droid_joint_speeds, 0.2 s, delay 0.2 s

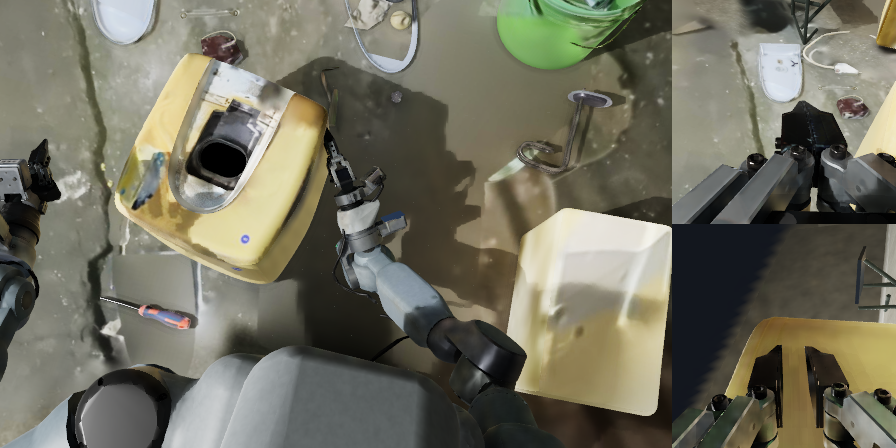R joints -38 89 -46 36 133 12 -69, 522 138 278, 75 53 40, 33 23 -92, 15. L joints 149 -45 -85 -122 -72 -2 -7, 337 568 433, 88 24 -42, 26 -97 0, 0. Camera 104 17 1443, 20 5 -98, 23 -97 0

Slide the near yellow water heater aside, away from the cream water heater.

[0.02, 0.03, -0.01, -0.06, 0.00, -0.05, -0.04, 0.85, 0.00, 0.00, 0.00, 0.00, 0.00, 0.00, 0.00, 1.00]
